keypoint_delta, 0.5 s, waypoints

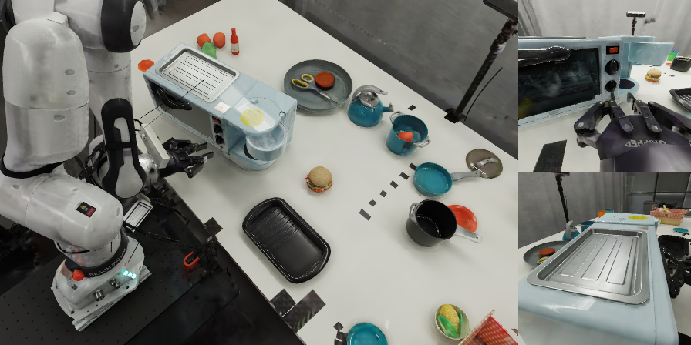R -158 879 608, 82 25 51, 53 0 -85, 34. Camera 971, 0 86 52, 100 0 0

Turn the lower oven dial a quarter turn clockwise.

R534501514474499521482496539
